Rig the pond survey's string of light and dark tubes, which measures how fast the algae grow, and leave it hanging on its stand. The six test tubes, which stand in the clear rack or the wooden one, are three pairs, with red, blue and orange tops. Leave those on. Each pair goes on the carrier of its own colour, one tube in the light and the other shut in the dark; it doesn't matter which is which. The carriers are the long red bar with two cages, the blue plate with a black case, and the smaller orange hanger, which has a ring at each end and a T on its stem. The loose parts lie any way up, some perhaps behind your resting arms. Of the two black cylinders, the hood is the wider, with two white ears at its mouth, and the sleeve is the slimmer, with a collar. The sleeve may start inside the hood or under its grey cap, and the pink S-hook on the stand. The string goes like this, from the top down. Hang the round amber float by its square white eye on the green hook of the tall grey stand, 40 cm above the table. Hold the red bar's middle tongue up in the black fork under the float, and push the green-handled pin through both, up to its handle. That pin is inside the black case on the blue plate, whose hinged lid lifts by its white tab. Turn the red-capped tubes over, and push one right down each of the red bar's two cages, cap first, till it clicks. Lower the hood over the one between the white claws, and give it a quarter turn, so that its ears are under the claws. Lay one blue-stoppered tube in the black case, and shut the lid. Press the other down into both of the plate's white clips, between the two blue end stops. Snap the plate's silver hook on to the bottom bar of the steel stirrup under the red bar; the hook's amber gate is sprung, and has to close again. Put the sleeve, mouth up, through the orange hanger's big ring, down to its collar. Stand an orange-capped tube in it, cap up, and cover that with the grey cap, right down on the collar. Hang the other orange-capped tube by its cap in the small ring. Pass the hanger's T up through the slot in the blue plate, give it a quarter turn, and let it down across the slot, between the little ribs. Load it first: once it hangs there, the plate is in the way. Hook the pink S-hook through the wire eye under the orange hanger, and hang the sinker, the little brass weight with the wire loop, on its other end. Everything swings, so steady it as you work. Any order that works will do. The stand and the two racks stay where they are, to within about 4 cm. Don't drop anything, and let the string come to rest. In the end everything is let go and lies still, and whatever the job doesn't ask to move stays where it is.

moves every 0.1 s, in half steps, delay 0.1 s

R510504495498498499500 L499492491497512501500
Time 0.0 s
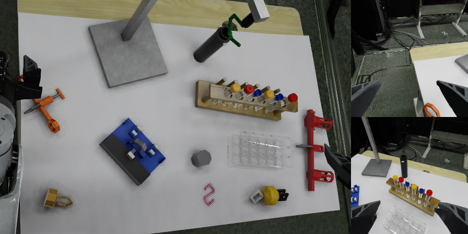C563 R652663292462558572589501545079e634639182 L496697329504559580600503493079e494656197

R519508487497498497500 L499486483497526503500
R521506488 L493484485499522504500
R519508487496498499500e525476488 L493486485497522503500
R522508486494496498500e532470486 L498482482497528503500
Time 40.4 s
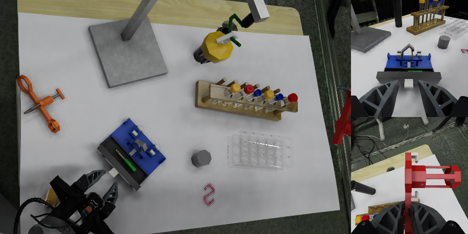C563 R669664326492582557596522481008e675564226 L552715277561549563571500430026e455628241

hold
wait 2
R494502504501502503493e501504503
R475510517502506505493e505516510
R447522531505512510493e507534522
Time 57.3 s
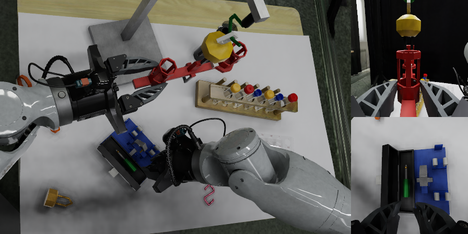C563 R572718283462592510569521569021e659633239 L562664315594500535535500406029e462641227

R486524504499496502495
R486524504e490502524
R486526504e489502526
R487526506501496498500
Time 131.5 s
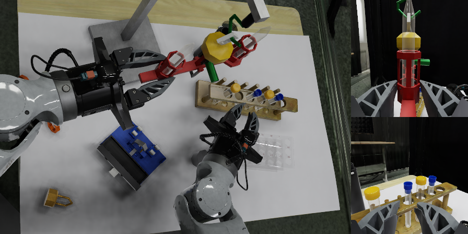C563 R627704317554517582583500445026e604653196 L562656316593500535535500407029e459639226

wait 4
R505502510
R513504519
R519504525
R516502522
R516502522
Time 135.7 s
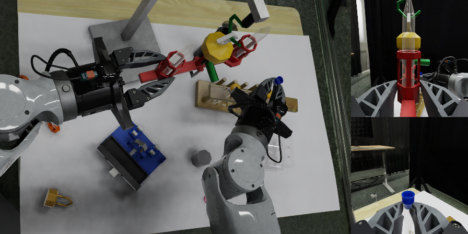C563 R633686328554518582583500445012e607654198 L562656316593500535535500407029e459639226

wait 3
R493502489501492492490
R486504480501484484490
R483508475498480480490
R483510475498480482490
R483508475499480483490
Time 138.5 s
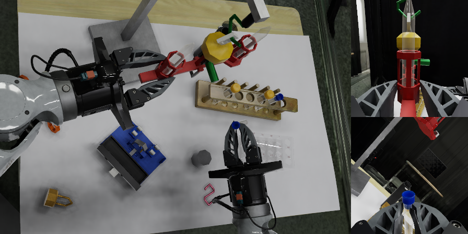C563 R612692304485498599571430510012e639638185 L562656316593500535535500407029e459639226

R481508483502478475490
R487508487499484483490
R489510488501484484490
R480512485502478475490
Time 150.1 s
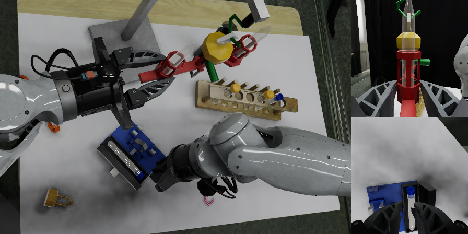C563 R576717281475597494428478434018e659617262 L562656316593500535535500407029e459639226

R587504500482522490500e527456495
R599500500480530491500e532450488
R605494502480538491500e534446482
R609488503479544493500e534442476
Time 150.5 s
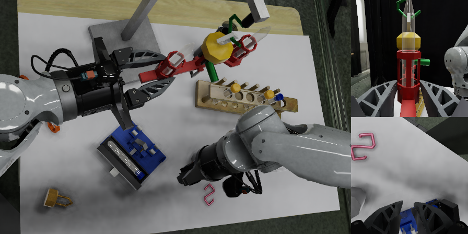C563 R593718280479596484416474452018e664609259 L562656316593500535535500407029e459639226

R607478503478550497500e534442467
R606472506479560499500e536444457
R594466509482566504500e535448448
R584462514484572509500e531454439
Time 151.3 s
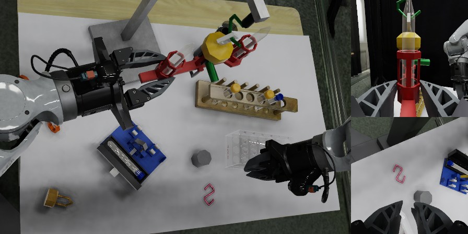C563 R625706282452587487418461541018e677591240 L562656316593500535535500407029e459639226

R548460546498588537500e508508414
R546462556502590543500e503526410
R541458571509590548500e496540414
R548468565508588549500e489548422
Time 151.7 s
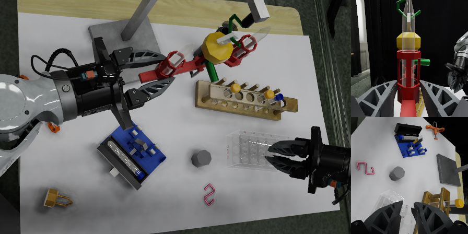C563 R635696293432567530481445581018e678593221 L562656316593500535535500407029e459639226

R548476559508582551500e483556433
R546488552506578551500e478564442
R543496546506572551500e473568450
R538506538506568551500e469570460
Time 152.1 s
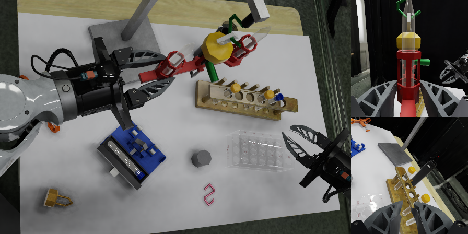C563 R643692303440544567541446573018e675603208 L562656316593500535535500407029e459639226

R529516533505562548500e465570471
R518526527503554547500e465568479
R511530525502548545500e464566488
R504532520501542540500e466558495
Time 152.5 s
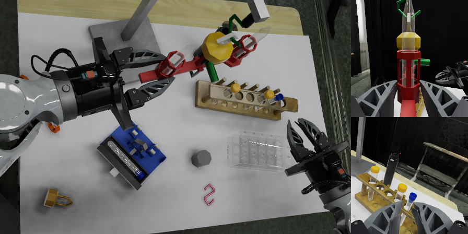C563 R650696310467523591587471539018e668618202 L562656316593500535535500407029e459639226

R496532518501536534500e468550500
R491532514499528529500e472544503
R489526513498522525500e476534502
R492518510499516516500e484524505
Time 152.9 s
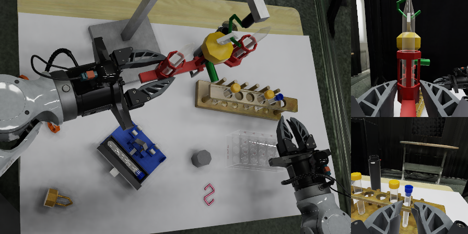C563 R649702313485518597598494517018e662627201 L562656316593500535535500407029e459639226

R496512507501508509500e490514503
R499506502e495506502
hold
hold
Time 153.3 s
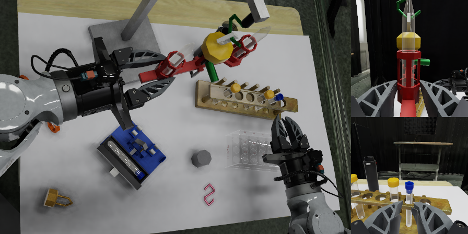C563 R648704314489517598599500512018e660630202 L562656316593500535535500407029e459639226

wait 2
R500502513500502500506
R499504523500502500506
R498504531
R500504525
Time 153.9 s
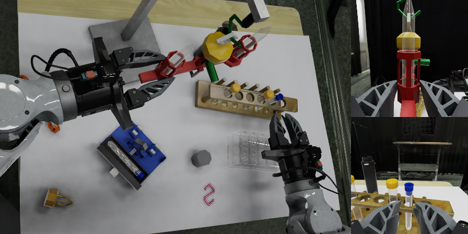C563 R648705316489517598599500511023e659631203 L562656316593500535535500407029e459639226

R497502527
R497504528
R496504530
R497502520
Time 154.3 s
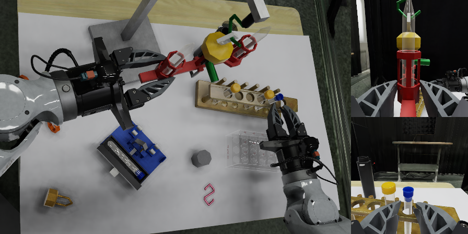C563 R648706322490517598599500511023e658634206 L562656316593500535535500407029e459639226

R498502518
R497504522
R497502516
R498500506
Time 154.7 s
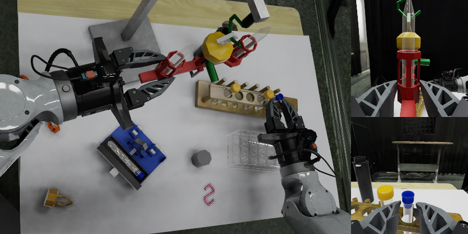C563 R647706326490517598599500511023e657636209 L562656316593500535535500407029e459639226

hold
hold
R499500502498498499477
R499500502498498499477
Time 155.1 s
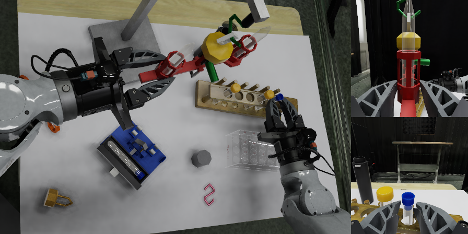C563 R647706326490517598599500510023e657636209 L562656316593500535535500407029e459639226

R502498501500500500489
R500500500500500500489
R500500500500500500489
R500488500
R500476500
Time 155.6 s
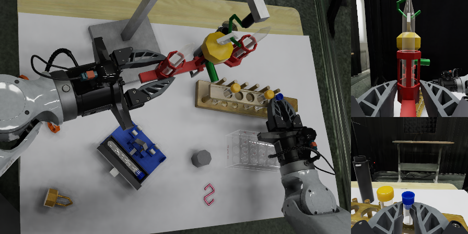C563 R647706326489518598599500511012e657636209 L562656316593500535535500407029e459639226

R504470501
R504470499
R503470499
R503470499
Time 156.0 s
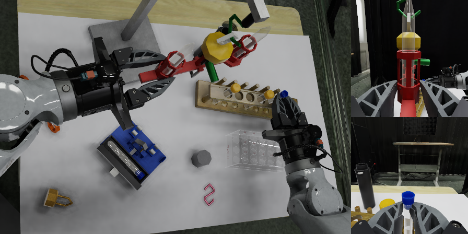C563 R647701326489517598599500511012e660632207 L562656316593500535535500407029e459639226

R503468499
R503470499
R500478500
R500478500
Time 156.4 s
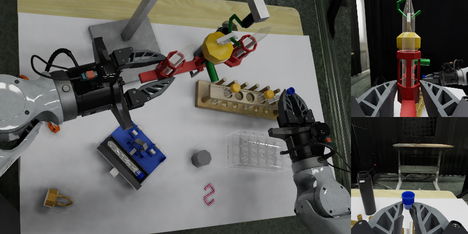C563 R647695326489517598599500511012e663628206 L562656316593500535535500407029e459639226

R503474499
R503470499
R503470499
R502470501
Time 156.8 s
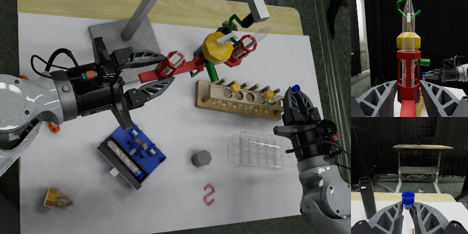C563 R647690326489517598599500511012e665625205 L562656316593500535535500407029e459639226

R502478501
R501490498
hold
hold
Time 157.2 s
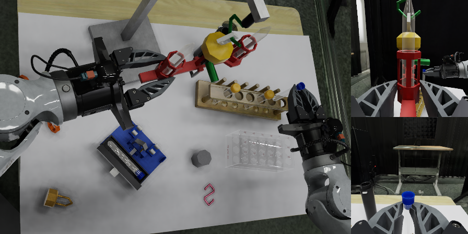C563 R647686326489517598599500511012e667622205 L562656316593500535535500407029e459639226

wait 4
R499498502501498498490e502498501
R497494501502494494490e505494504
R491488501503488486490e509486505
R485484499503480478490e514476507
R479480499503472473490e519468513
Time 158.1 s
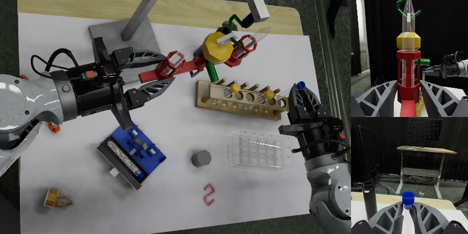C563 R646685326486517598599495515012e668621205 L562656316593500535535500407029e459639226

R473478497503466467490e522462516
R467480493503462461490e525456521
R458486488502456456490e524450527
R449494483501448454490e524448534
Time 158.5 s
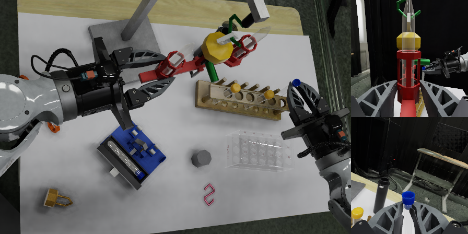C563 R640680326465521591586468540012e673612209 L562656316593500535535500407029e459639226

R443502476500444451490e524446542
R441510467501440448490e521444549
R438520458502434446490e517444556
R442532453501430448490e512446563
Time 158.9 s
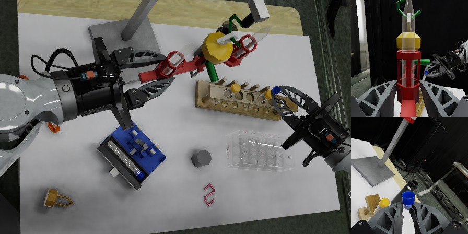C563 R629681321444535575552445565012e677602216 L562656316593500535535500407029e459639226

R446538448500428445490e506450570
R452544443502426446490e501452572
R457548439503424448490e494458578
R464554437503420448490e487468580
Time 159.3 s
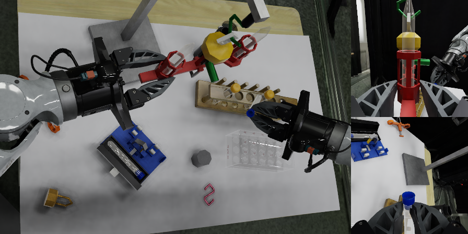C563 R618688311432560543489434575012e678592230 L562656316593500535535500407029e459639226

R468550445506420451490e482474583
R473548450509422455490e475480585
R472548457510424459490e470488583
R471544467513424462490e464496581
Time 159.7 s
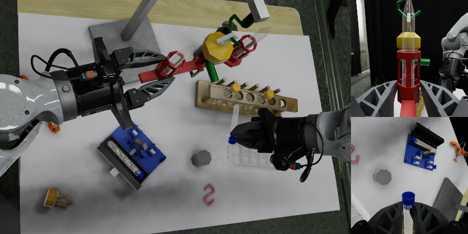C563 R612700299447584507425449542012e674586248 L562656316593500535535500407029e459639226

R466540476515424467490e461504577
R460536482515428474490e458510572
R451534488516434478490e456516567
R446530490517438482490e454518560
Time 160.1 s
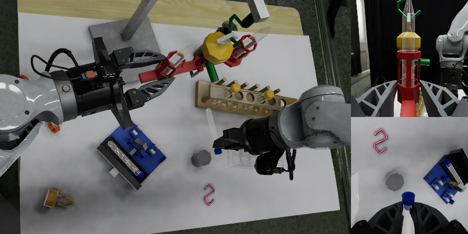C563 R605708295468594495406467490012e666587263 L562656316593500535535500407029e459639226

R439524492519442487490e457520553
R436520495518446491490e457522545
R435516493516454495490e459524539
R439514494516460497490e464522532
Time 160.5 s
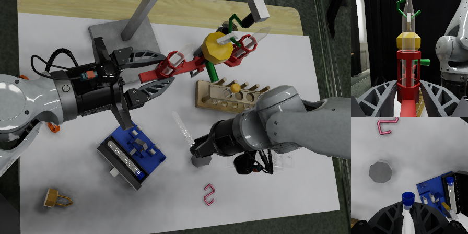C563 R594712295478597498416480449012e658590274 L562656316593500535535500407029e459639226

R443510493513466500490e468520525
R451506494510474501490e475516519
R466504495508482501490e483512513
R480502497504490499490e489508507
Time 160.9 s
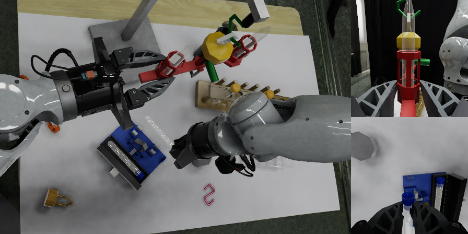C563 R583714294478598502430485431012e652594279 L562656316593500535535500407029e459639226

R492502499e495504502
hold
R504502501
R503500503
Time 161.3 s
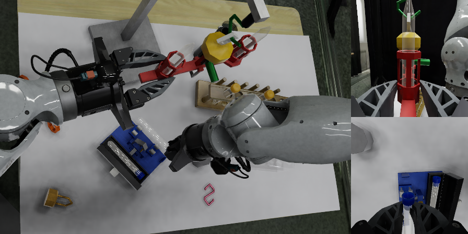C563 R581714293478598502432486428012e650595280 L562656316593500535535500407029e459639226

R503500503
R503500503
R503500503
R503500503
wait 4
R497512501
R493524502
R490530499
R491524495
R493524496
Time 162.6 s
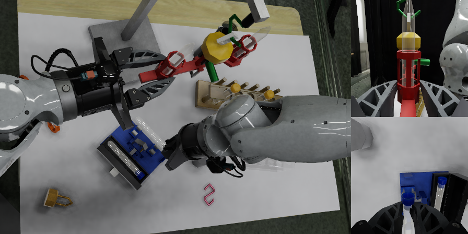C563 R580718294479598503431487428012e648597281 L562656316593500535535500407029e459639226

R492526497
R495526496
R496524494
R498514495
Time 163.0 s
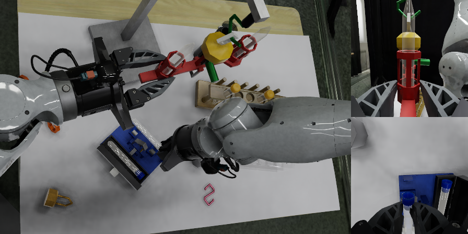C563 R579723295479598503431487428012e646600282 L562656316593500535535500407029e459639226

R498506495
hold
hold
R499500497499498502514
R498500499499498502506
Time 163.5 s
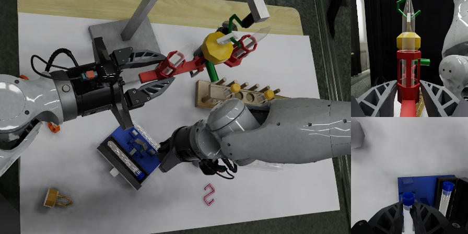C563 R579724294478598502432486428013e645601282 L562656316593500535535500407029e459639226

hold
hold
hold
hold
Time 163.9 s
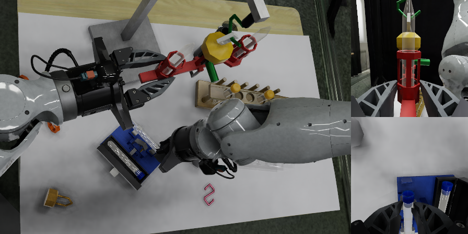C563 R579724294478597502432486428018e645601282 L562656316593500535535500407029e459639226

hold
R497490503500500500495
R493478508500500500495
R490472511
R492482510
R490494511503500499495
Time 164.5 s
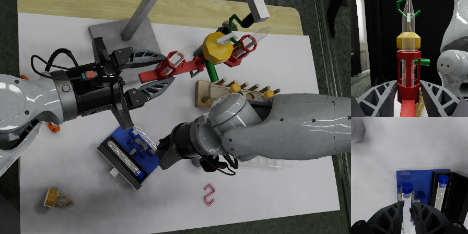C563 R578721295478597502432486428014e645599282 L562656316593500535535500407029e459639226

R487500514501500498495
R479500518500500500495
R479500518
R487506508
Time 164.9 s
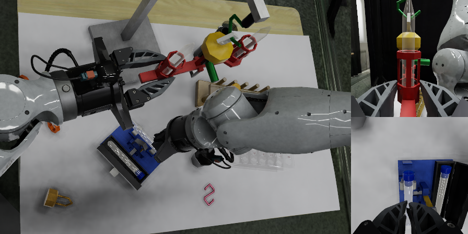C563 R575720299478598503432487428004e643599284 L562656316593500535535500407029e459639226

R496512501
R499516496
R499516497
R499516497
